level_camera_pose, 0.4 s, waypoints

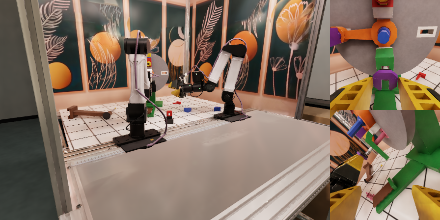R 42 181 1162, -95 12 29, 29 65 70, 70. L -103 141 1147, 1 -7 100, 100 0 -1, 33. Camera 328, 0 26 96, 100 0 0
R510545541405512529529565570070 L474535537501493600600500499033

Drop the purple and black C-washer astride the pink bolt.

L474530537501485599600500499022
